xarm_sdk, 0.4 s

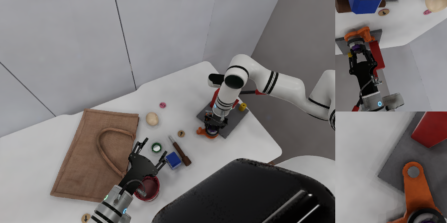R 323 -259 69, -1 -1 -100, -60 -80 1, 31. L 284 17 249, 53 -83 -16, 84 49 24, 59. Camera 103 65 776, 45 -23 -86, -46 -89 0
right.set_servo_cartesian([322.5, -258.7, 68.6, 179.5, 0.2, -37.2])
right.set_gripper_position(450)
left.set_servo_cartesian([284.1, 17.0, 249.2, 123.5, 73.5, 65.1])
left.set_gripper_position(850)

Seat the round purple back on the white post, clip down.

right.set_servo_cartesian([322.5, -241.6, 122.6, 181.5, -0.1, -30.8])
right.set_gripper_position(351)
left.set_servo_cartesian([284.3, -42.3, 254.9, 157.0, 76.1, 81.6])
left.set_gripper_position(744)
